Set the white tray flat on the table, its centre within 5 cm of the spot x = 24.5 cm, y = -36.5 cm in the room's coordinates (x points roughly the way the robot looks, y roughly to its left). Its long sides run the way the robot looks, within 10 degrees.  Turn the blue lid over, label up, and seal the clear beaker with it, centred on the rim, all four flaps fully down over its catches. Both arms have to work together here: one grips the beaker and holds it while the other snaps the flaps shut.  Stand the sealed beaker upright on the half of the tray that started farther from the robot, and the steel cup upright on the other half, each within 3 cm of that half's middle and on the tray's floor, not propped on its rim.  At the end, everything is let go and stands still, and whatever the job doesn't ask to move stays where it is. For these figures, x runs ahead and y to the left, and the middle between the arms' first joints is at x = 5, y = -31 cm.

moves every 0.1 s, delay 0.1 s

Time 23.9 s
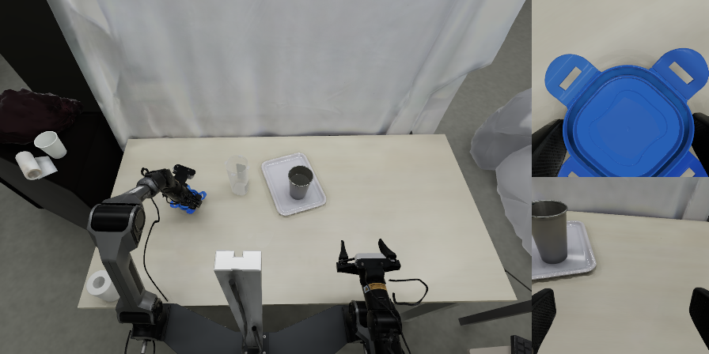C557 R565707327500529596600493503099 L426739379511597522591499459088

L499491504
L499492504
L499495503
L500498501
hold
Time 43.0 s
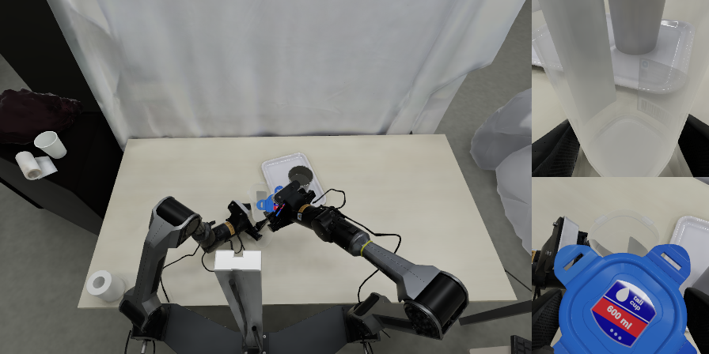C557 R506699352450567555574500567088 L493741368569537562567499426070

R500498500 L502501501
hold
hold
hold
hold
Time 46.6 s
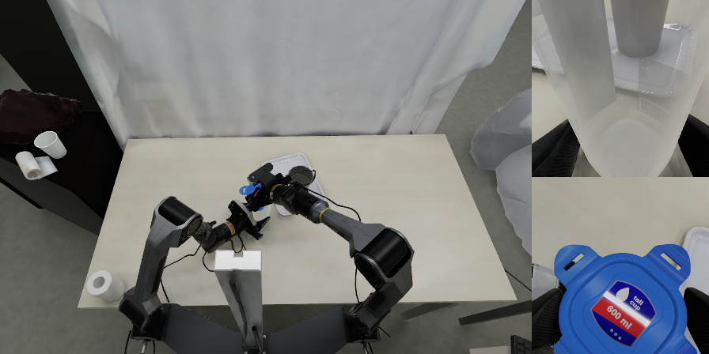C557 R491708370457574552576499565088 L493741369569535563567500426070

R500502500
hold
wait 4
R500499500500500500514
R500497500500500500512
R500491500500500500509
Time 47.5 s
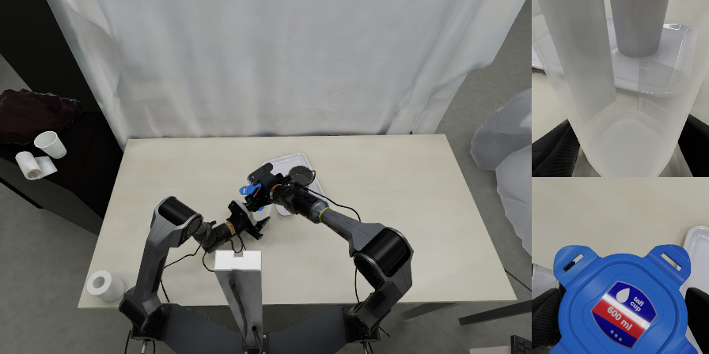C557 R491709370457574551576500565094 L493741369570535563567500426070

R501483500
R501476500501498500500 L498501502
R502472499502496500500 L498501502
R503471498502490500500 L499501502
R506472499502485500500 L499501502
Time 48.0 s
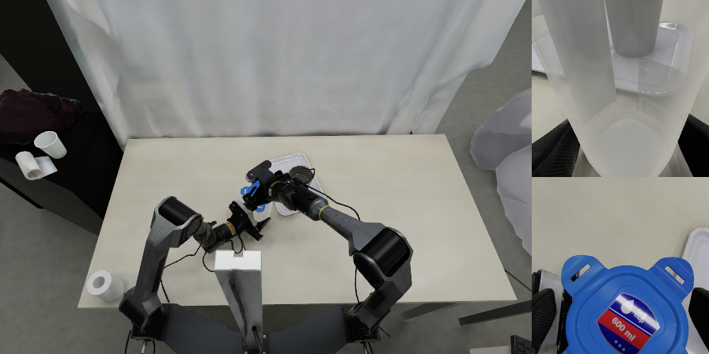C557 R490706370456575549574500567098 L494741369570535562566501425070

R507479499502476499500 L499500501
R507483498502469499500
R507487497502464499500
R506491496501461499500
R505495494501464499500
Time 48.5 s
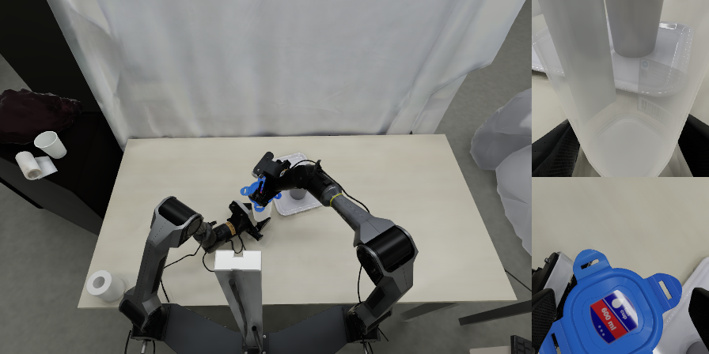C557 R493700370442576531546499589098 L494741369570535562566501425070

R505497493501467499500
R504499494501475500500
R504501495500482500500
R503502496500490500500
R503501496500495500500
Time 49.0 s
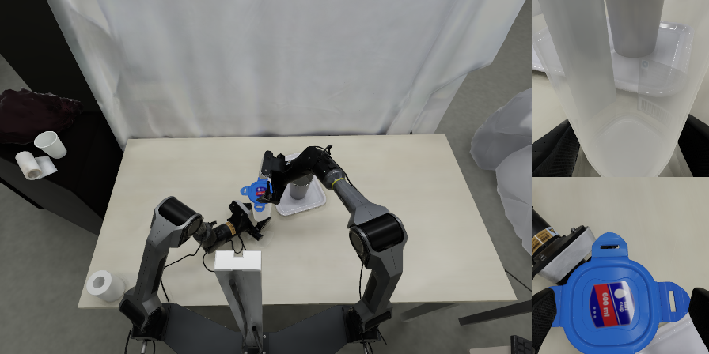C557 R494702370436576508512499599098 L494741369570535562566500425070

R503498497
R503496497
R503496497
R503496497
R503496497
R502496497
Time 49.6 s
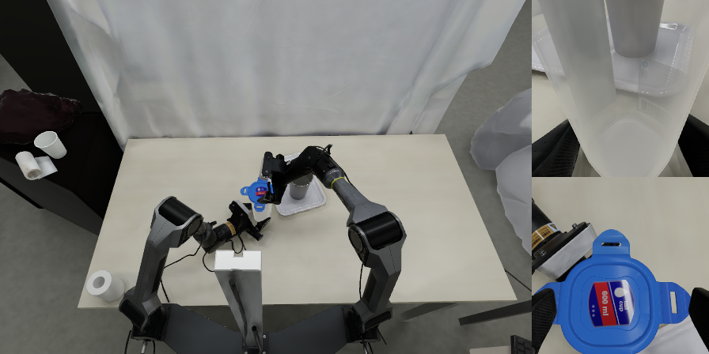C557 R494703370436576507509499600098 L494741369570535562566500425070

R502496498
R501497498
R501497499
hold
hold
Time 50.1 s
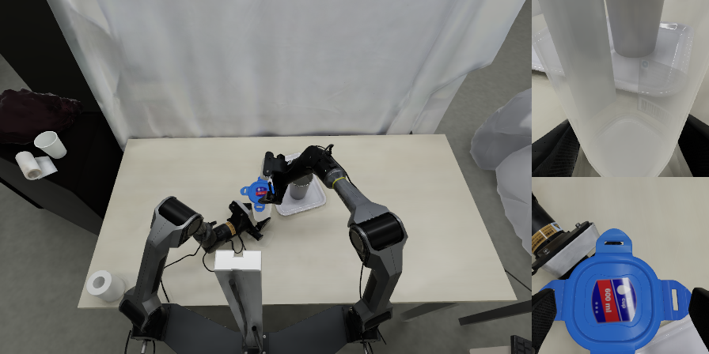C557 R495702369436576506509499600098 L494741369570535562566500425070

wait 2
R501502498
R501504496
R502506496
R501505498
R500502500
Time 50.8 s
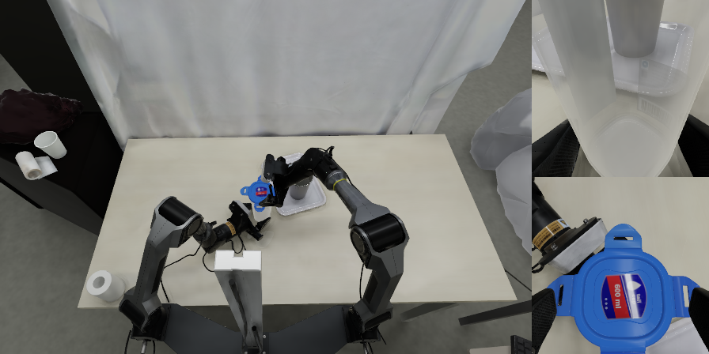C557 R495703367436577504507501600098 L494741369570535562566500425070

R500500503
R500499504
R500500504
R500500504
R500500503
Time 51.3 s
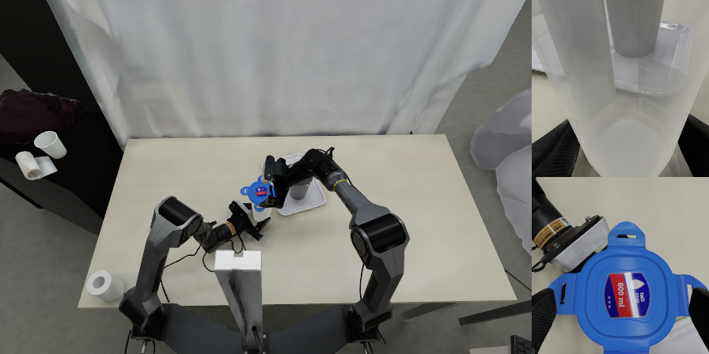C557 R495704367436576504507500600098 L494741369570535562566500425070

hold
hold
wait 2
R500503500
R500506501
R500508501
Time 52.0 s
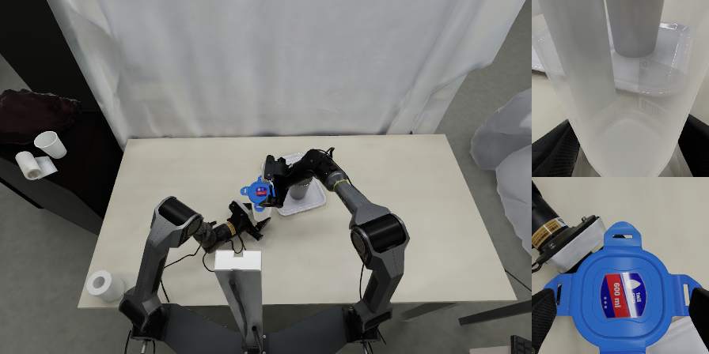C557 R495704367436576506508500600098 L494741369570535562566500425070

R500510501
R500509501
R501510501
R502511500
R501511500
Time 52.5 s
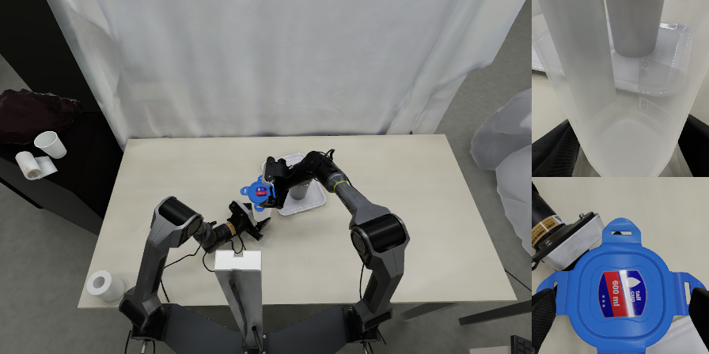C557 R496706368435576507508498600098 L494741369570535562566500425070

R502511500
R504512500
R504512500
R503511500
R502509500
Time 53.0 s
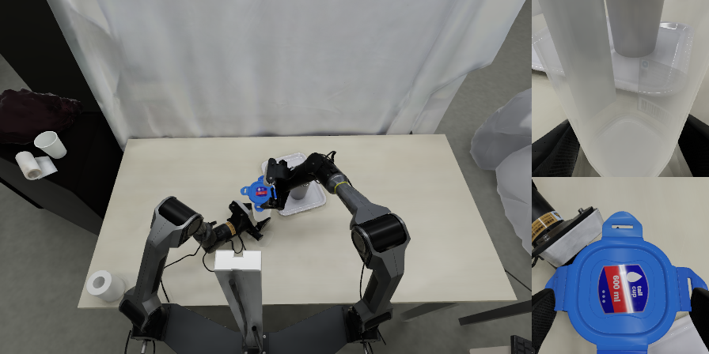C557 R496707368434575507508498600099 L494741369570536562566500425070

R502509500
R502508500
R502508500
R501508500
R501506500
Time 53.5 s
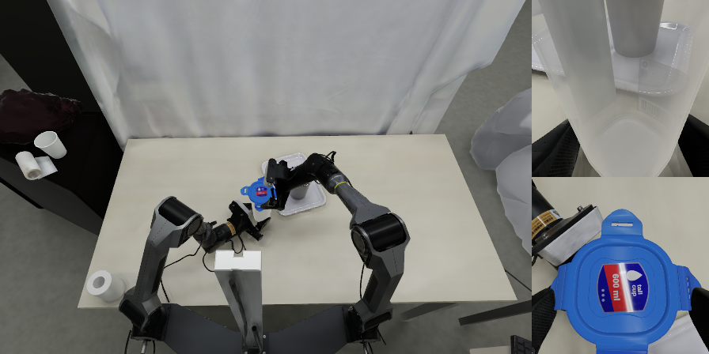C557 R496708368435575506508499600099 L494741369570536562566500425070

R501504499
hold
hold
hold
hold
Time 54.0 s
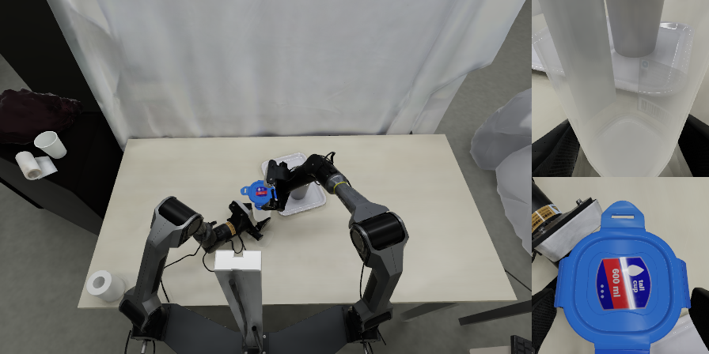C557 R497710368435576505508500600099 L494741369570536562566500425070

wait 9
R499499500500501500477
R499499500500501500477
R499499500500501500488
R499499501500500500490
R500499501500500500490
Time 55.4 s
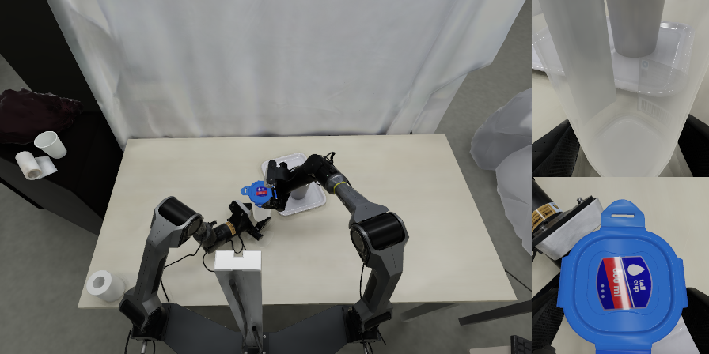C557 R497710368436576506508500600087 L494741369570536562566500425070

R500499501500500500490
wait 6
R499499500500501501514
R499498500500501501513
R499494500500500500509
R499489499
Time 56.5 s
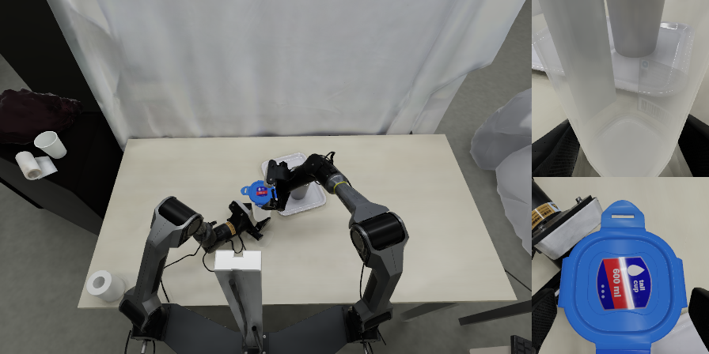C557 R497710368436576506508499600098 L494741369570536562566500425070

R500483499500502500500
R501480498499503500500
R500480497499509500500
R499483497498514499500
R499489499497523499500
